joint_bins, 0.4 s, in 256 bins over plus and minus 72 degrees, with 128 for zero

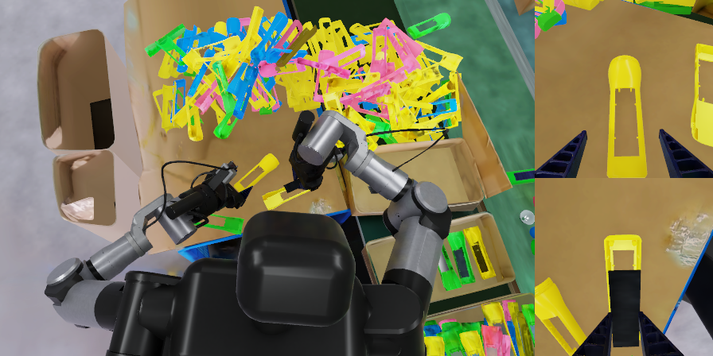R joints -68 -36 49 -90 -72 95 30, 373 -67 144, -3 6 -100, -86 -51 0, 26. L joints -8 52 -33 -120 32 30 81, 383 100 108, 61 -58 -54, -68 -73 0, 69. Camera 12 13 1231, 32 1 -95, 6 -100 1

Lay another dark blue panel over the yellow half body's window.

126 126 136 130 125 121 128 55 128 128 128 128 128 128 128 173
